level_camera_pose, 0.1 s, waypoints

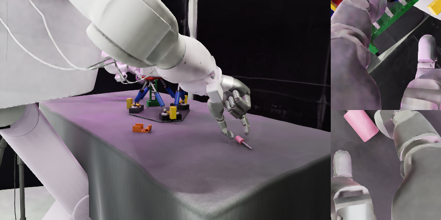R 203 240 776, 28 88 -38, -92 13 -38, 37, tips -52 -74 197, -50 -121 197, -27 -78 95, -8 -80 90, 11 -87 79. L -72 155 1289, 34 54 -77, 84 19 51, 43, tips -54 68 195, -53 122 195, -30 81 94, -8 84 90, 10 90 79. Camera 267, 0 22 98, 100 0 0
R551560444528588462408513462037t500500500i500500500m500500500r500500500l500500500 L482539572534554423584519551043t500500500i500500500m500500500r500500500l500500500

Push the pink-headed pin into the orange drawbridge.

R551561444528588462408513462032t501497499i501503499 L482539572534554423584519551046i500499500
